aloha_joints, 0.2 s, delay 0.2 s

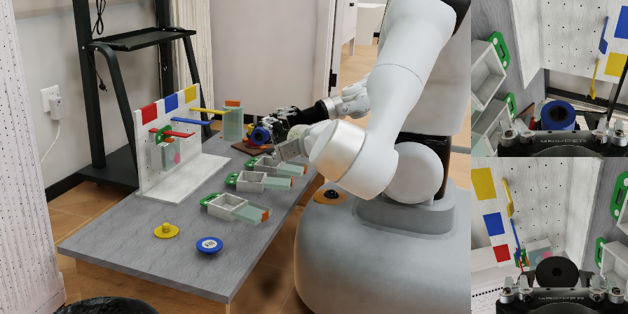R joints -67 35 -21 119 138 18 -6, 410 -55 415, 78 56 -28, -34 0 -94, 60. L joints 48 -38 44 -118 -143 -29 10, 407 -14 415, 76 -59 -28, 34 0 94, 73. Camera -23 1165 877, 36 -85 -38, -92 -39 0
[0.841, -0.663, 0.763, -2.058, -2.500, -0.508, 0.176, 0.72, -1.176, 0.617, -0.375, 2.084, 2.408, 0.311, -0.104, 0.59]

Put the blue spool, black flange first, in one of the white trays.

[0.841, -0.667, 0.764, -2.061, -2.499, -0.519, 0.177, 0.34, -1.176, 0.617, -0.375, 2.084, 2.408, 0.311, -0.104, 0.45]
